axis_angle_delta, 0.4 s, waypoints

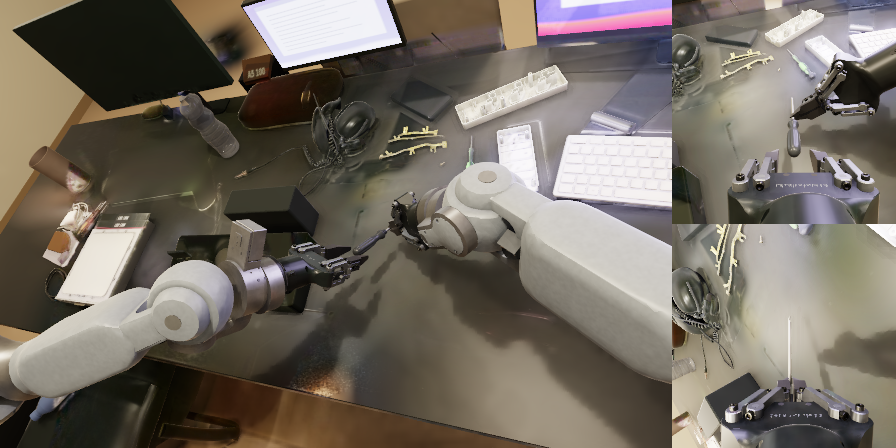R 508 74 75, 30 66 -69, -59 -44 -68, 4. L 434 113 117, 60 -27 -75, -40 -92 0, 38. Camera 146 -206 710, 44 48 -76, 23 -88 -41

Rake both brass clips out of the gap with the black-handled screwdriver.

right gripper: 0.0
left position: 1.1 -0.4 -0.4; rotation: -0.21 -0.91 0.35 0.1; gripper: 3.6
